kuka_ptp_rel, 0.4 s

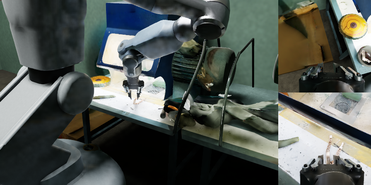R joints -4 39 -76 117 89 -18 46, 367 -79 25, 43 27 -86, 53 -85 0, 27. L joints 21 20 45 -123 -88 29 -3, 302 427 153, 36 -9 -93, -26 -97 0, 28. Camera -551 -756 516, 76 54 -38, 58 -82 0

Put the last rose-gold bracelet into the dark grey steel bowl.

R: PTP_REL {A1 -0.29, A2 1.22, A3 -0.34, A4 -1.74, A5 -0.49, A6 -0.19, A7 -0.39}
R: GRIP(28.2)
L: GRIP(28.0)
